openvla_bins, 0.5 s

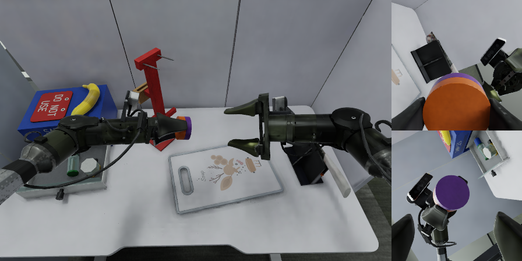R 79 -5 483, -93 0 38, 16 91 39, 70. L -39 -4 509, 94 -5 32, 31 -24 -92, 56. Camera 699, -2 -63 -78

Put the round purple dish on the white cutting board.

121 123 126 116 116 140 179 152 121 119 129 148 126 38
